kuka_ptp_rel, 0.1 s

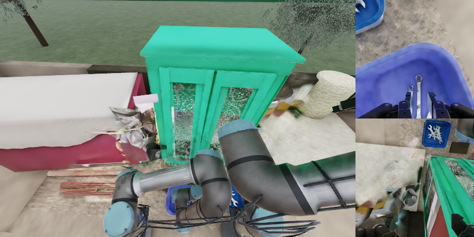R joints 1 -115 75 -52 -61 -89, 267 -529 996, 49 -1 -87, -1 100 -2, 88. L joints 5 -21 130 -200 -90 -146, 162 -59 111, -1 -2 -100, -87 49 0, 30. Camera -83 63 1327, 68 0 -73, 0 -100 0

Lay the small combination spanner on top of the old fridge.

R: GRIP(87.6)
L: PTP_REL {A1 -0.14, A2 1.24, A3 -1.08, A4 -0.03, A5 0.00, A6 -0.14}
L: GRIP(30.0)
